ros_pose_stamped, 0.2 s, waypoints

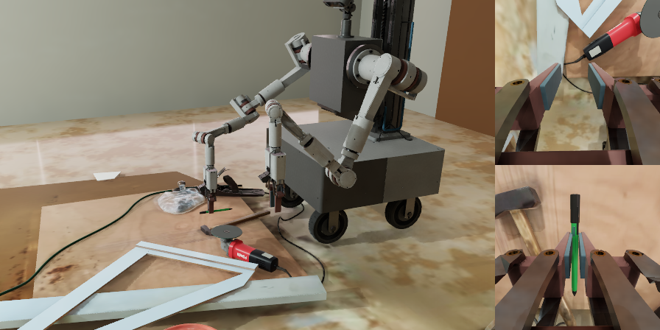R 555 -101 60, 2 3 -100, 2 -100 -3, 8. L 467 403 286, -2 0 -100, 0 -100 0, 33. Camera 1020 1682 937, -32 -88 -34, -94 34 0
right_pose: {position: {x: 0.5555, y: -0.1007, z: 0.0598}, orientation: {x: -1.000, y: -0.008, z: -0.011, w: 0.014}}
right_gripper: {position: 0.0076}
left_pose: {position: {x: 0.4665, y: 0.4029, z: 0.2858}, orientation: {x: -1.000, y: 0.001, z: 0.011, w: 0.000}}
left_gripper: {position: 0.0333}

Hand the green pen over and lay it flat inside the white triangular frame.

right_pose: {position: {x: 0.5670, y: -0.0899, z: 0.0866}, orientation: {x: -0.996, y: 0.080, z: -0.021, w: 0.031}}
right_gripper: {position: 0.0038}
left_pose: {position: {x: 0.4666, y: 0.4030, z: 0.2859}, orientation: {x: -1.000, y: 0.001, z: 0.011, w: 0.000}}
left_gripper: {position: 0.0340}
